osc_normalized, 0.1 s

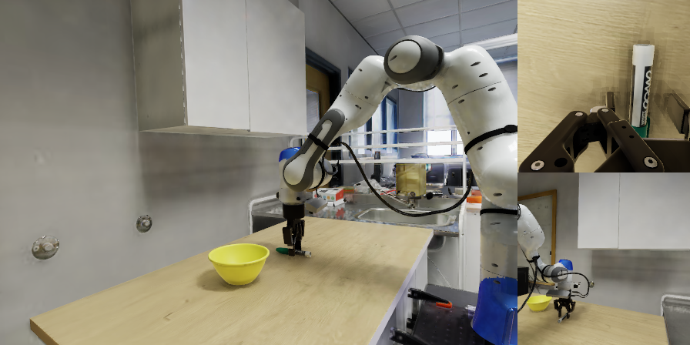R 558 -54 15, -1 1 -100, -14 99 1, 55. Camera 63 804 340, 59 -80 -5, -80 -59 -4

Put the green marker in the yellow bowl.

[0.000, 0.001, -0.002, 0.000, 0.000, 0.000, -0.24]
